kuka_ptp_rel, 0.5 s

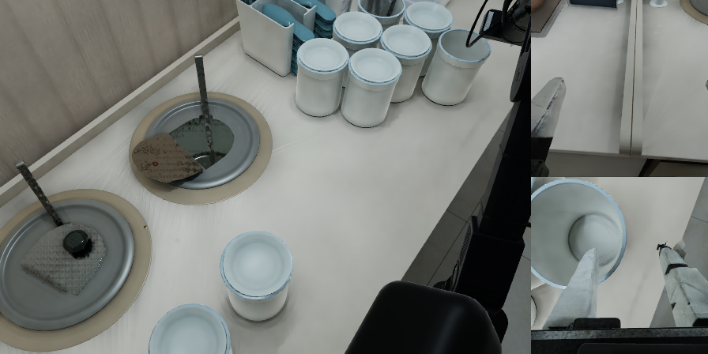R joints -75 119 -100 33 7 4, 143 -799 174, 14 -56 -82, -97 -25 1, 44. L joints 1 3 -3 3 0 -1, 130 330 166, 98 -1 -20, -1 -100 0, 101. Camera 137 22 716, 31 -45 -83, -82 -57 0

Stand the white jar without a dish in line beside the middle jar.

R: PTP_REL {A1 1.26, A2 4.94, A3 1.27, A4 -6.27, A5 -0.46, A6 0.59}
R: GRIP(44.7)
